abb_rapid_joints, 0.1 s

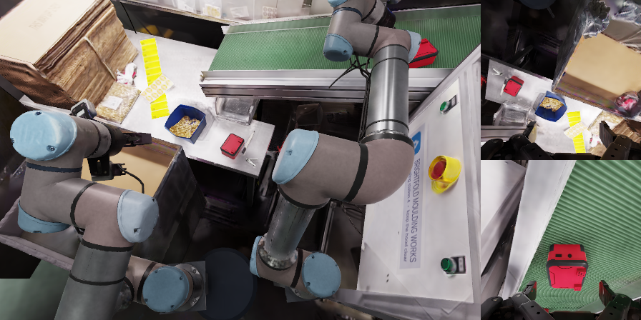R joints 68 -68 68 -118 -141 49, 635 -565 464, -3 -84 -55, 99 4 -12, 88. L joints 72 -127 112 -103 -82 -16, 374 283 425, 49 -1 -87, 0 100 -1, 88. Camera 8 -3 998, 44 -2 -90, -8 -100 -2
T_ROB_R: MoveAbsJ [67.6,-68.0,68.4,-117.9,-141.4,49.3], vmax, fine, tool0;
T_ROB_R: g_MoveTo 87.6;
T_ROB_L: MoveAbsJ [71.6,-126.8,112.4,-103.1,-81.5,-15.5], vmax, fine, tool0;
T_ROB_L: g_MoveTo 87.6;

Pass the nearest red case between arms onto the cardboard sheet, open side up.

T_ROB_R: MoveAbsJ [68.0,-68.1,69.7,-120.0,-142.1,48.7], vmax, fine, tool0;
